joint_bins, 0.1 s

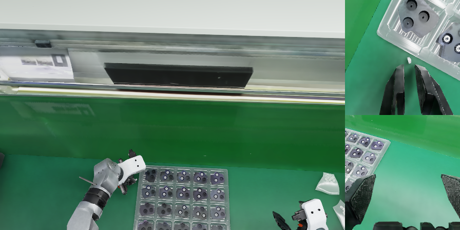R joints -3 -44 -48 -38 -3 81 84, 229 -273 156, 72 35 -60, 38 -92 -8, 82. L joints -65 56 -61 28 -25 35 -59, 339 185 19, 15 -33 -93, -88 -47 2, 12. Camera 28 36 1013, 50 3 -87, 4 -100 -1

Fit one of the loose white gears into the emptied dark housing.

128 128 128 128 128 128 128 255 129 126 128 131 128 126 129 35
